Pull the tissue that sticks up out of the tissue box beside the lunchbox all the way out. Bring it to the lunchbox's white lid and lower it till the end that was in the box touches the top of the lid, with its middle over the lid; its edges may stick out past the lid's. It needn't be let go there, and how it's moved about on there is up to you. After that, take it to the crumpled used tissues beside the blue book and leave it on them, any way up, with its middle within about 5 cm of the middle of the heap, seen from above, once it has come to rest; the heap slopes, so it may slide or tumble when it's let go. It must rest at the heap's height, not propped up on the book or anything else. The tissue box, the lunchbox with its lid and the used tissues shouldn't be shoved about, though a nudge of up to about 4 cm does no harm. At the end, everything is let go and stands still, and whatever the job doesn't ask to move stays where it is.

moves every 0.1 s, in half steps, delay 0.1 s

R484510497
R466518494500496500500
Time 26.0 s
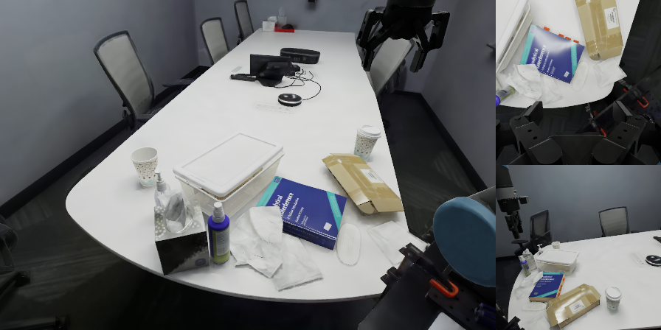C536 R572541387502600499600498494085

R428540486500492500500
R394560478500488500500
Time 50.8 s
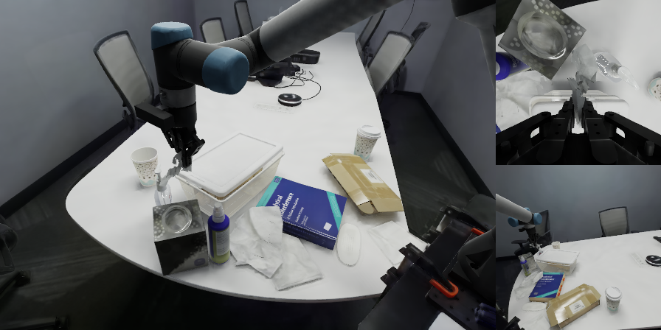C536 R464601390498600502420497560007

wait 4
R510504518504500505493
R521504537511500509493
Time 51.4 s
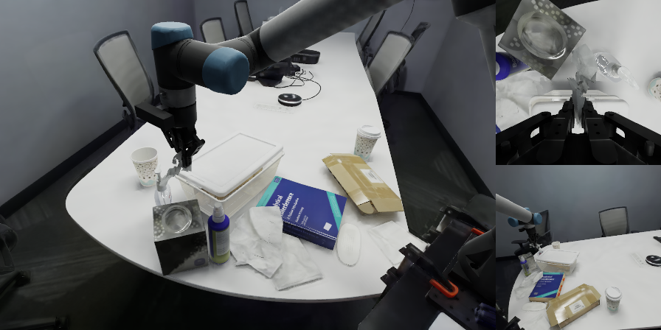C536 R464601390498600502420497560007

R540502575523500520493
R557500608535500529493
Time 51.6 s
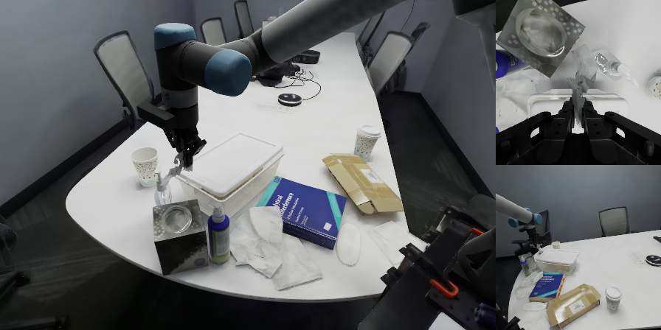C536 R465602392496600504420495560007

R570500635544500536493
R579500651549500541493
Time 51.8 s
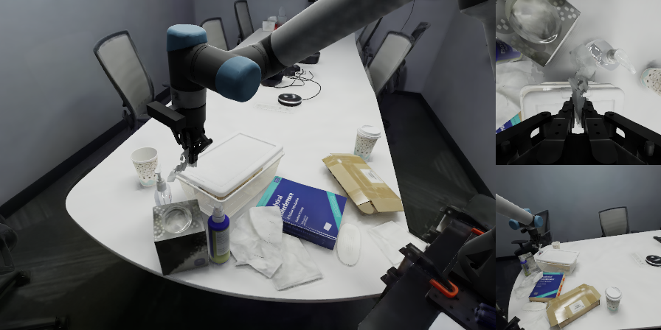C536 R468602398491599510420487559007

R578510647549500541493
R575520637547500539493
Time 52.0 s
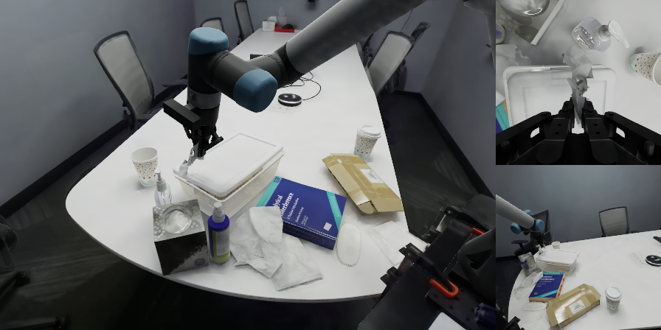C536 R472603407483597519422475557007

R563538614535502530493
R552556592523500520493
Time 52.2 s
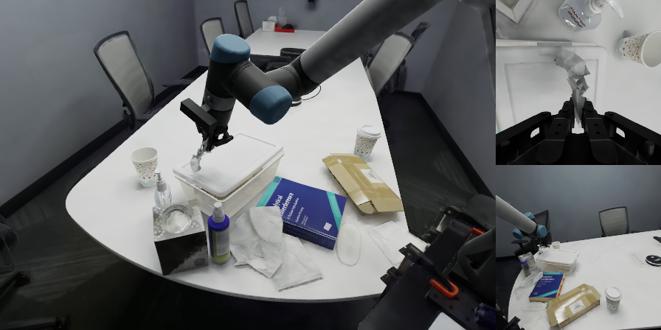C536 R477603415474592529425462554007

R538566563514500510493
R526568540506500504493
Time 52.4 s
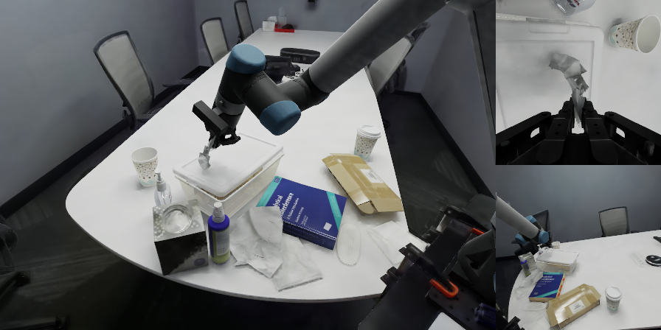C536 R480606421470589534427455552007

R516566522
R508564510
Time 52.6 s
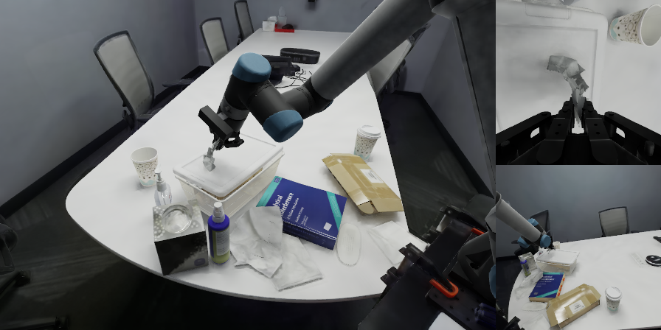C536 R482609424469588536428453551007

R504560505
R503556501
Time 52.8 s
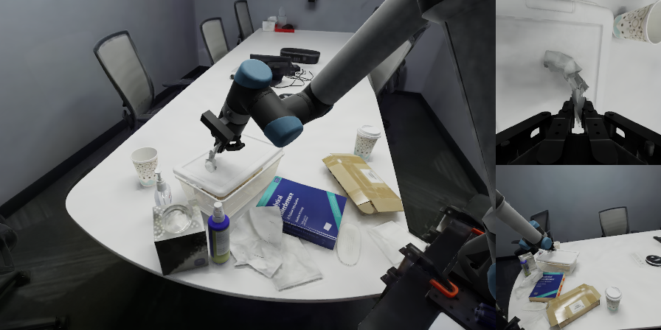C536 R482613425468588536428453551007

R502544499
R502532499
